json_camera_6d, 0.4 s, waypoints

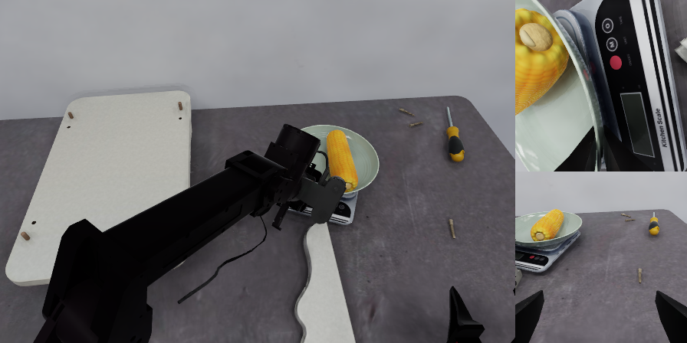R 308 168 474, -2 -59 81, 100 1 3, 88. L 98 30 703, 40 8 91, -43 89 11, 6. Camera 605, 0 -66 -75
{"right": {"position": [0.308, 0.168, 0.474], "rotation": [0.030, -0.806, -0.591, 0.999, 0.011, 0.035], "gripper": 0.088}, "left": {"position": [0.098, 0.030, 0.703], "rotation": [0.807, 0.441, -0.392, -0.434, 0.894, 0.112], "gripper": 0.006}}

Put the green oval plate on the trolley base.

{"right": {"position": [0.308, 0.168, 0.474], "rotation": [0.030, -0.806, -0.591, 0.999, 0.012, 0.035], "gripper": 0.088}, "left": {"position": [0.096, 0.023, 0.694], "rotation": [0.802, 0.450, -0.392, -0.444, 0.889, 0.112], "gripper": 0.000}}
